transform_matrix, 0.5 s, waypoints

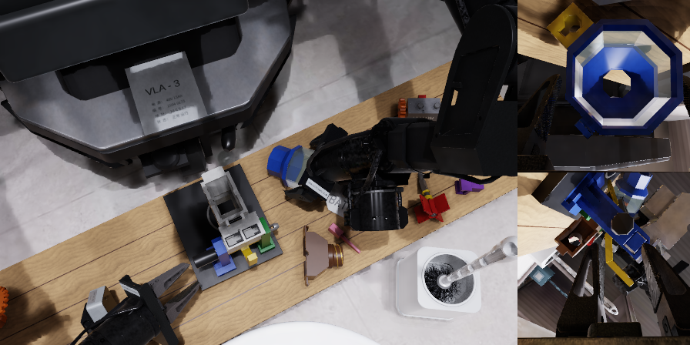R 298 -58 219, -44 82 -37, -72 -7 70, 28. L 189 165 184, -36 -34 -87, 69 -73 0, 87. Camera 427 4 912, -33 12 -94, 34 94 0
right matrix: -0.545 -0.715 -0.437 0.298 -0.570 -0.066 0.819 -0.058 -0.614 0.696 -0.372 0.219; gripper: 0.028
left matrix: 0.630 0.688 -0.361 0.189 0.596 -0.726 -0.342 0.165 -0.498 0.000 -0.867 0.184; gripper: 0.087

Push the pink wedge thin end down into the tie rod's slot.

right gripper: 0.029
left matrix: 0.630 0.688 -0.359 0.184 0.600 -0.726 -0.337 0.160 -0.493 -0.003 -0.870 0.172; gripper: 0.088
